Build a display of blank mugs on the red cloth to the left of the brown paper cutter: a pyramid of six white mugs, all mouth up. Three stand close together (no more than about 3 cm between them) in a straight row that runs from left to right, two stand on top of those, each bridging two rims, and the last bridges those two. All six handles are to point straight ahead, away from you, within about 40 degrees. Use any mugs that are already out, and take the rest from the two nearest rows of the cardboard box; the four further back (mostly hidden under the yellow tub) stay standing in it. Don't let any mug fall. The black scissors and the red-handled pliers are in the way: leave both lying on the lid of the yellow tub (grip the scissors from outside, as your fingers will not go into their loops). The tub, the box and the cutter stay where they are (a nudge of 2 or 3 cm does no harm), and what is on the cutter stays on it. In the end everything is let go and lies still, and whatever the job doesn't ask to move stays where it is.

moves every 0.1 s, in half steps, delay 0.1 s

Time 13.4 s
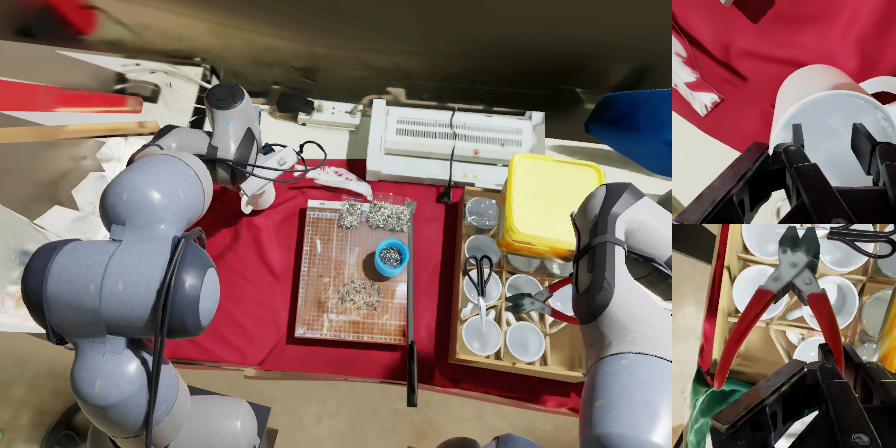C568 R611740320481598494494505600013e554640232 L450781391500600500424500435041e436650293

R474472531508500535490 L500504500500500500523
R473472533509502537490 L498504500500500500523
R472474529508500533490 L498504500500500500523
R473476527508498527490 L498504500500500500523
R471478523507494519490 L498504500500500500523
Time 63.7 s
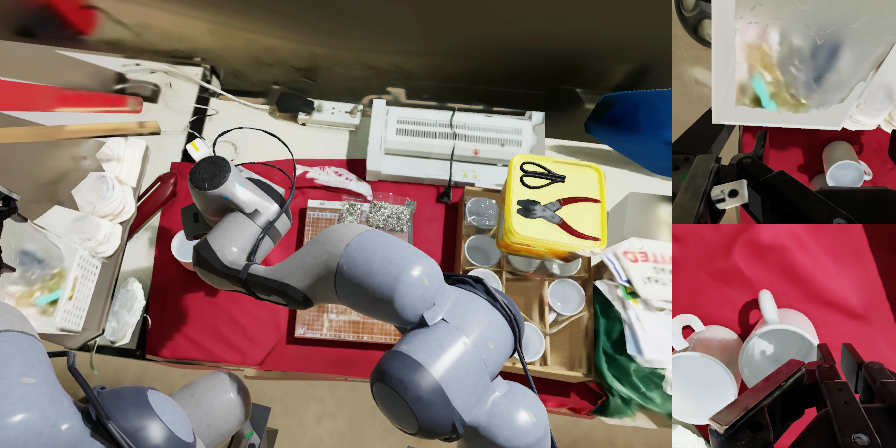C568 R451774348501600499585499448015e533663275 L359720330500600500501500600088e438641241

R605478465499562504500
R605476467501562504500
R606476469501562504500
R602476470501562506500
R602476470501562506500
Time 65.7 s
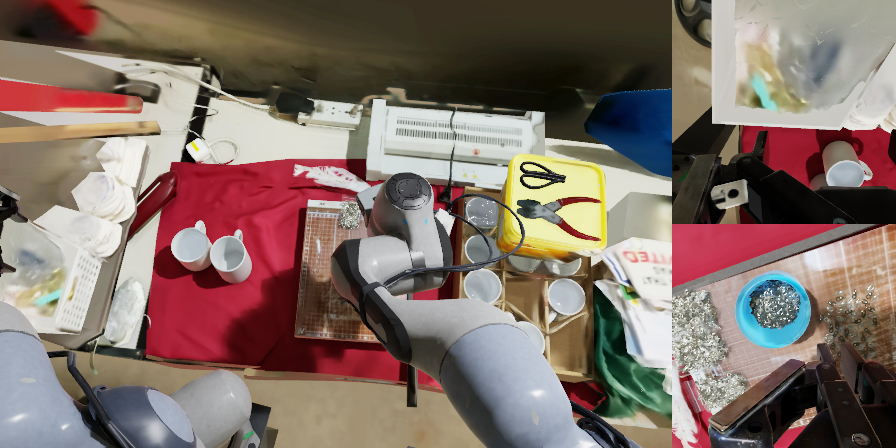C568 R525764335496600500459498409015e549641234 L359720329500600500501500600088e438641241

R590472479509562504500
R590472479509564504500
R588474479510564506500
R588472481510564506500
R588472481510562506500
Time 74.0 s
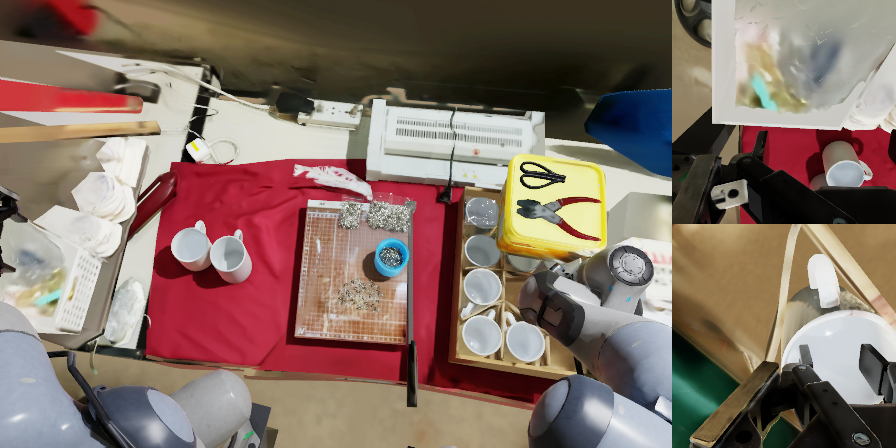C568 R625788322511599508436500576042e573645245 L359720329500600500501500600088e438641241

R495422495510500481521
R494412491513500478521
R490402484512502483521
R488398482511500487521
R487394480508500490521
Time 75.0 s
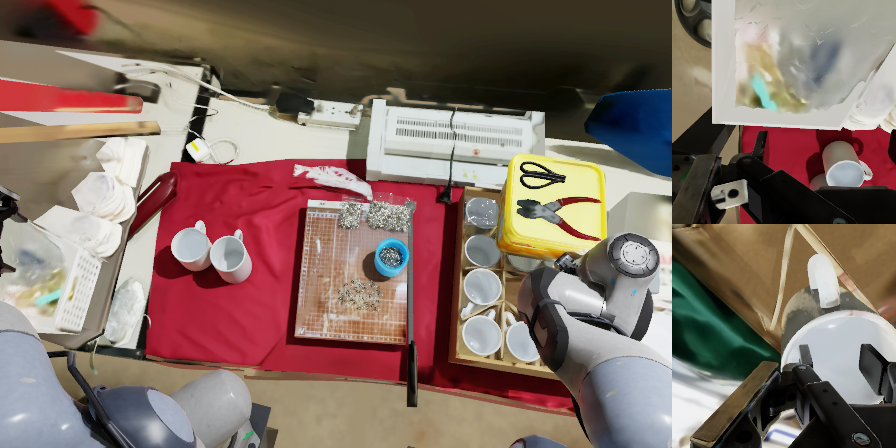C568 R623766321519598509437505577042e560640231 L359720329500600500501500600088e438641241

R471428490500496516521
R484446500504496509521
R491464506507496504521
R493476506507496504521
R493478506509496504521
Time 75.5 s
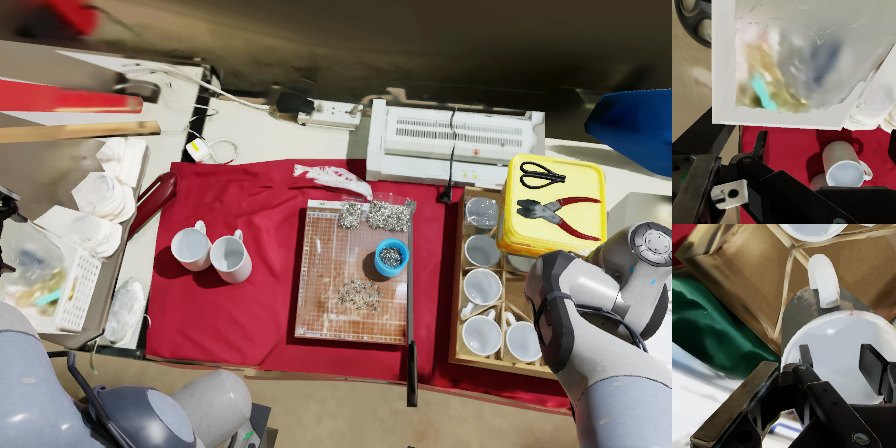C568 R619759318512599505437504577042e556640225 L359720329500600500501500600088e438641241

R493476506509496502521
R497476505508496500521
R499478504506496499521
R498486500504498499521
R498496499502500500521
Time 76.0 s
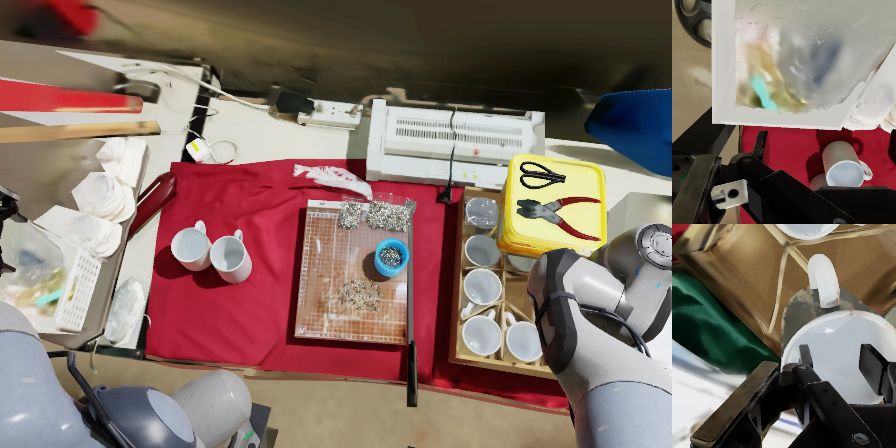C568 R619755319511599509435500576042e555640224 L359720329500600500501500600088e438641241

R497504497500500500521
R497508495498500500521
R497508495498500500521
R497506497498500500521
R500504498500500500521
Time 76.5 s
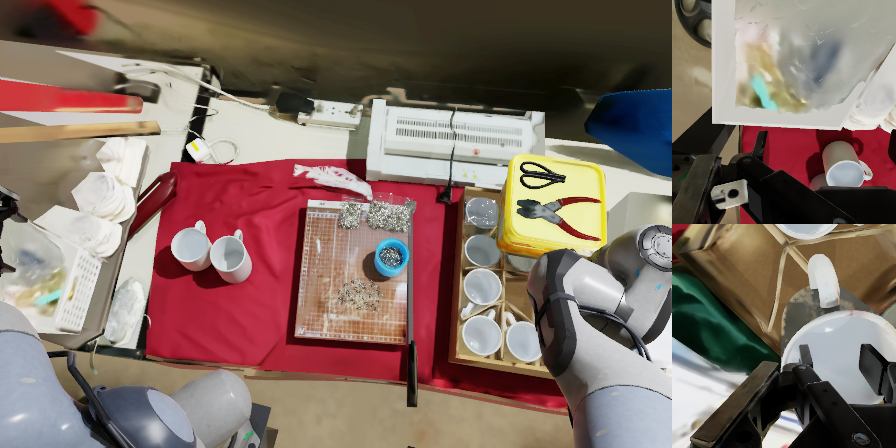C568 R619756319511599509435500576042e554640223 L359720329500600500501500600088e438641241

R500502500500500500521
R502500501500500500521
R502500501500500500521
R502500501500500500521
R486496503499490502521
R471492507497480503521
R447492509497466503521
R429492511499456502521
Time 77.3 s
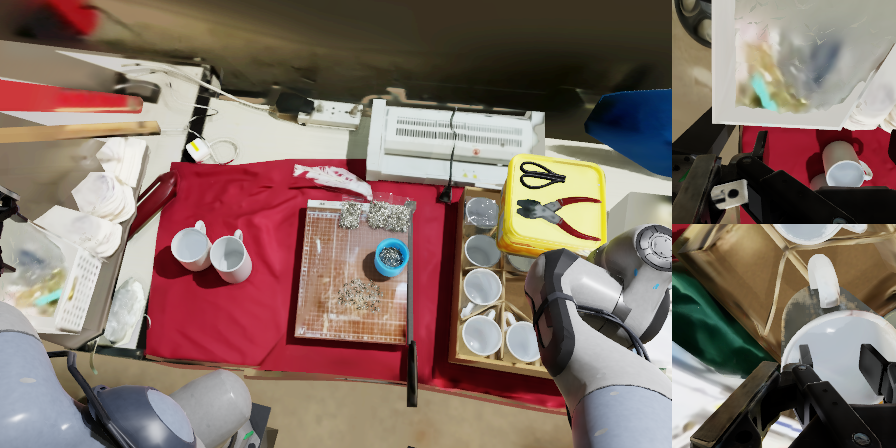C568 R616756319509599508431500572042e554640223 L359720329500600500501500600088e438641241

R418492509500450502521
R415494504500448502521
R414494500500448500521
R416496500500448500521
R416496500500448500521
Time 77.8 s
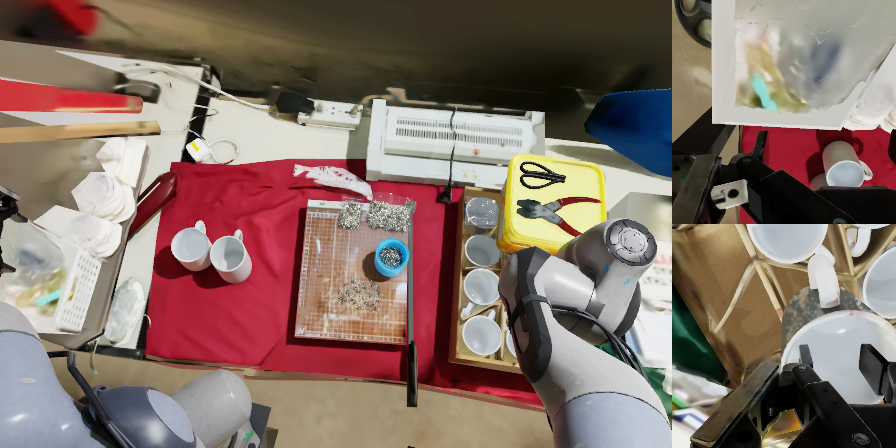C568 R600756323505599511410500543042e552640219 L359720329500600500501500600088e438641241

R416496501500448500521
R418496501500448500521
R418496503500448500521
R418496503500448500521
R418494503500446500521
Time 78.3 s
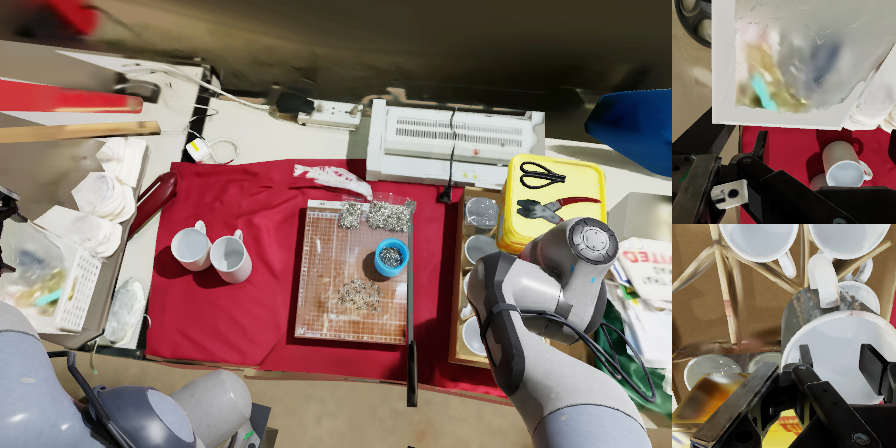C568 R586756324501599512401500513042e551640215 L359720329500600500501500600088e438641241

R418494503500446500521
R418494503500446500521
R418496503500448502521
R418496503500448502521
R418496503500448500521
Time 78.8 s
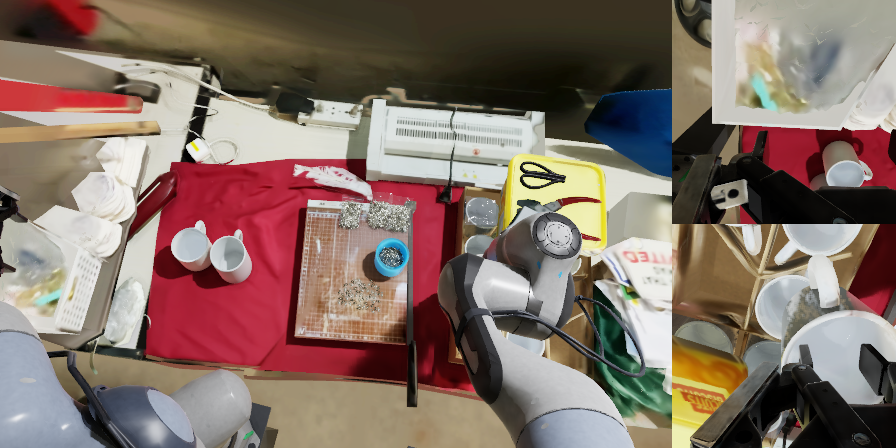C568 R568756327497599511403500474042e552640214 L359720329500600500501500600088e438641241

R419496505500448500521
R419496505500448500521
R419496507500448500521
R420496509500446500521
R419496513498446500521
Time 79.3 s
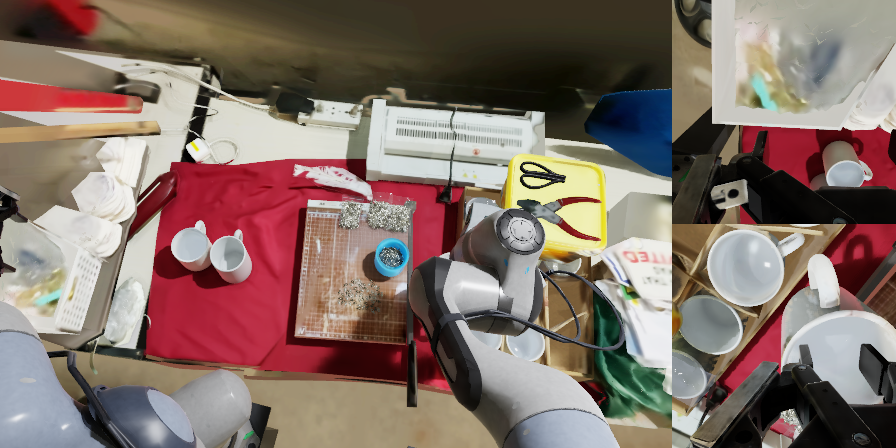C568 R554756327494599511416500445042e553640213 L359720329500600500501500600088e438641241

R417496516498446500521
R416498520498448500521
R415500524496448501521
R414504529496448501521
R413506531494446501521
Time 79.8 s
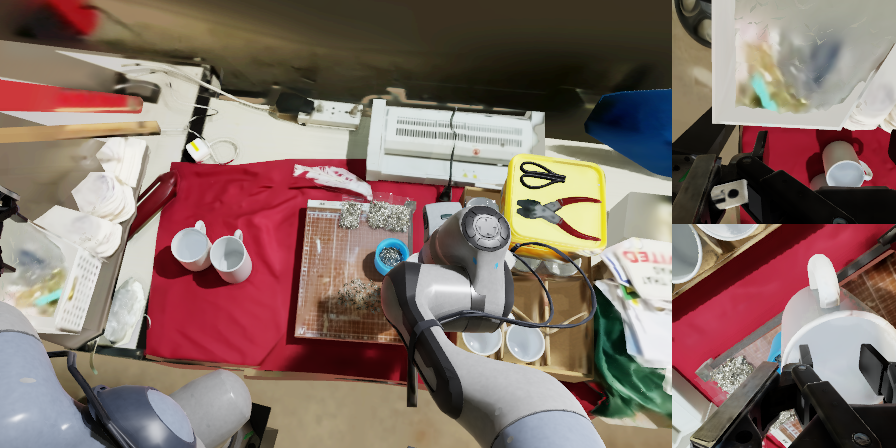C568 R540755327491599509440502420042e554640214 L359720329500600500501500600088e438641241

R411510533494446501521
R411510533494446499521
R411512533494446499521
R409512534494448499521
R409510532494448501521
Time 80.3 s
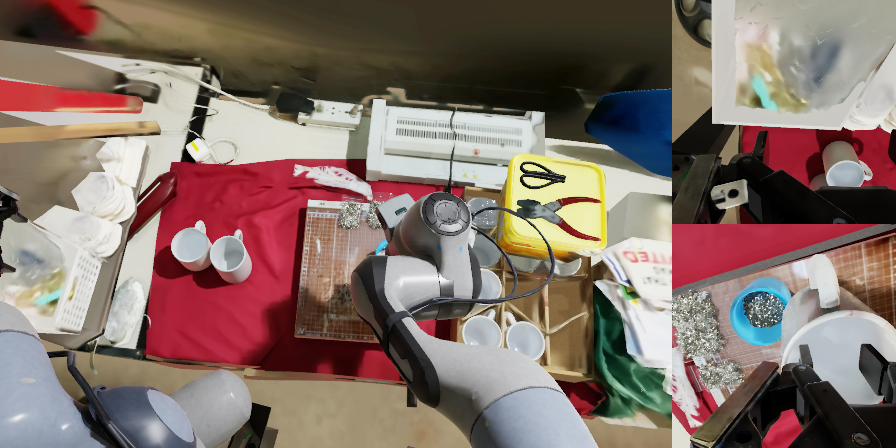C568 R524755329489599505472502404042e553640220 L359720329500600500501500600088e438641241

R409510532494448501521
R409510532494446501521
R409512532496446499521
R407512530496446499521
R407516530494446499521
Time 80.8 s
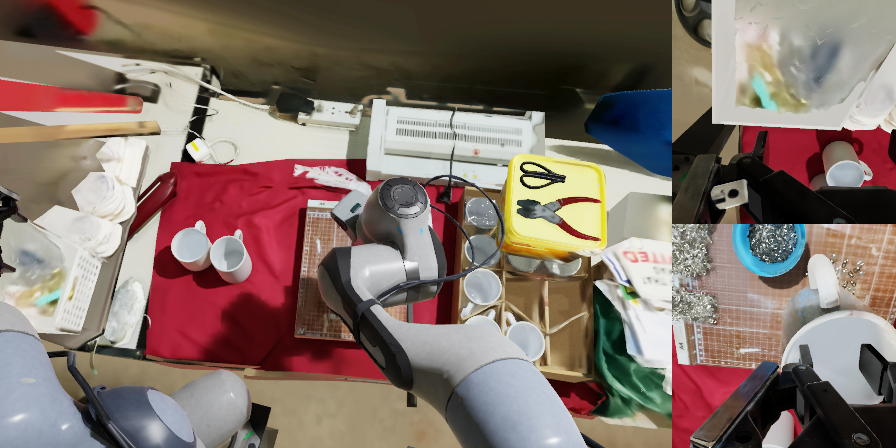C568 R509755331488599501507502400042e551640228 L359720329500600500501500600088e438641241

R408520530494446499521
R411528531494446499521
R411536533495446497521
R411546533495446497521
R411552533495446497521
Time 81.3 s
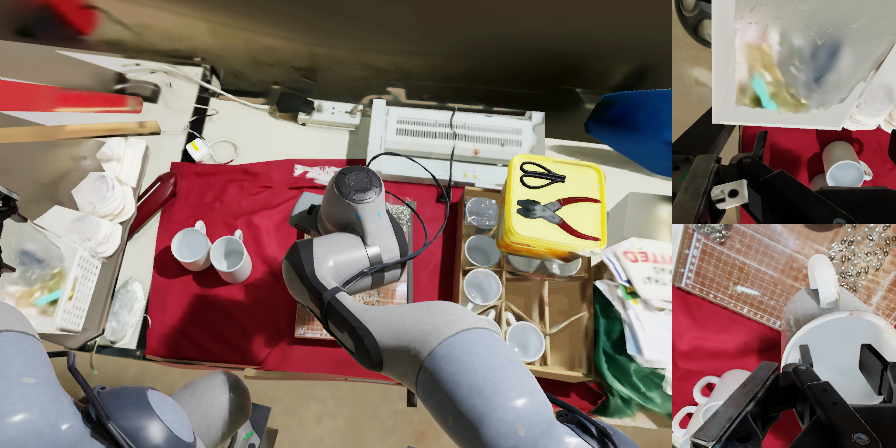C568 R491757333487599496544502410042e547642238 L359720329500600500501500600088e438641241

R413556533497446495521
R416558534497446495521
R413558533497446495521
R413558533497444495521
R413560533497446495521
